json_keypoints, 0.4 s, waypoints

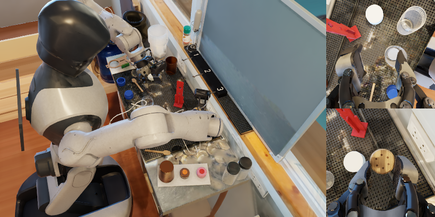R 523 -112 110, 23 73 -64, 90 -42 -15, 39. L 366 54 185, 28 -53 -80, -91 -41 -4, 52. Camera 106 -749 1082, 22 58 -78, 93 -36 0
{"right": {"points": [495.1, -199.2, 187.2, 496.5, -99.1, 114.6, 549.7, -124.0, 105.7]}, "left": {"points": [332.2, 117.9, 280.5, 332.7, 39.3, 182.9, 398.6, 69.1, 186.1]}}

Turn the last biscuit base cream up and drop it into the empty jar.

{"right": {"points": [464.1, -192.0, 194.5, 480.9, -84.1, 143.9, 497.6, -92.0, 136.4]}, "left": {"points": [347.5, 144.5, 267.1, 349.9, 42.8, 190.9, 427.3, 73.7, 198.1]}}
